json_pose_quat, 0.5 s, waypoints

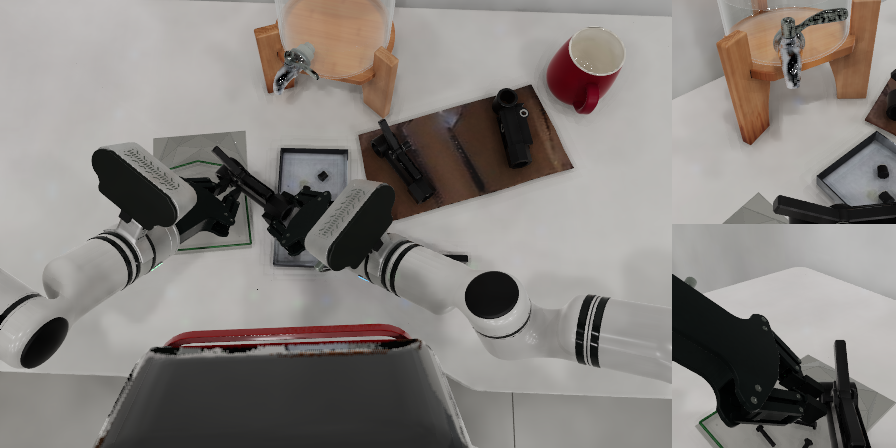R 347 52 70, 50 66 -57, 77 -63 -5, 30. L 368 121 84, 59 -39 -70, -63 -77 -9, 12. Camera 105 -15 796, 29 0 -96, -1 -100 0
{"right": {"position": [0.347, 0.052, 0.070], "rotation": [0.220, -0.806, -0.369, -0.408], "gripper": 0.030}, "left": {"position": [0.368, 0.121, 0.084], "rotation": [0.087, 0.863, -0.325, 0.376], "gripper": 0.012}}

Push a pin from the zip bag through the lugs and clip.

{"right": {"position": [0.349, 0.049, 0.068], "rotation": [0.217, -0.807, -0.367, -0.408], "gripper": 0.000}, "left": {"position": [0.367, 0.122, 0.082], "rotation": [0.088, 0.865, -0.325, 0.372], "gripper": 0.003}}
